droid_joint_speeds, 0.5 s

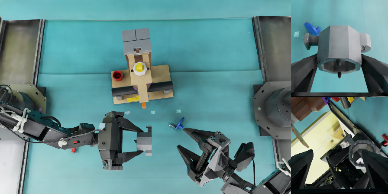R joints 46 7 28 -71 78 -110, -114 -95 184, 65 67 -37, -63 19 -75, 60. L joints -23 -1 40 -73 -21 58, -115 27 149, -1 -86 -51, -100 1 1, 50. Camera -158 -3 784, 26 2 -96, 0 -100 -2

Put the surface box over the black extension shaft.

[-0.09, 0.71, -0.38, -0.48, 0.30, -0.65, 0.11, 0.00, 0.00, 0.00, 0.00, 0.00, 0.01, 0.88]
